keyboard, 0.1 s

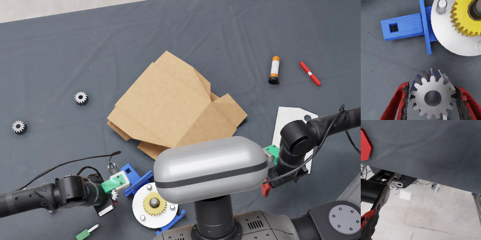R 278 1131 246, 2 96 -29, 90 11 41, 98. L -197 1167 231, 26 95 17, 48 2 -88, 42. Camera 1287, 0 93 37, 100 0 0

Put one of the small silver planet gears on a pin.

L> d21 f3 s10 i1 e3 l1 x42
